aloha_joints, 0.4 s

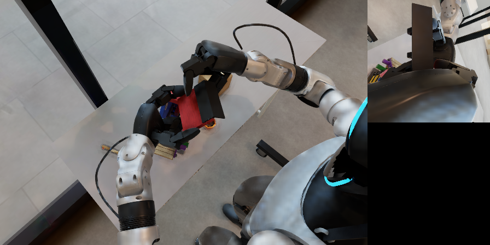R joints -40 -45 24 -21 2 5 6, 294 -4 301, -3 86 -51, 46 46 76, 17, tips -20 76 128, -20 99 122, -51 43 53. L joints -59 57 -52 2 -89 20 -22, 277 22 301, -54 -76 36, 79 -60 -10, 83, tips 23 29 128, 23 121 127, 47 33 51. Camera 134 191 719, 28 -30 -91, -73 -68 0
[-1.022, 0.999, -0.900, 0.042, -1.552, 0.350, -0.384, 0.84, 0.023, 0.029, 0.128, 0.023, 0.121, 0.127, 0.047, 0.033, 0.051, -0.699, -0.786, 0.412, -0.364, 0.039, 0.083, 0.100, 0.17, -0.020, 0.076, 0.128, -0.020, 0.099, 0.122, -0.051, 0.043, 0.053]

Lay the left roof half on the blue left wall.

[-1.022, 0.999, -0.900, 0.041, -1.552, 0.345, -0.382, 0.57, 0.023, 0.029, 0.128, 0.023, 0.121, 0.127, 0.047, 0.033, 0.051, -0.695, -0.787, 0.411, -0.364, 0.044, 0.082, 0.108, 0.35, -0.020, 0.070, 0.129, -0.021, 0.102, 0.123, -0.051, 0.043, 0.053]
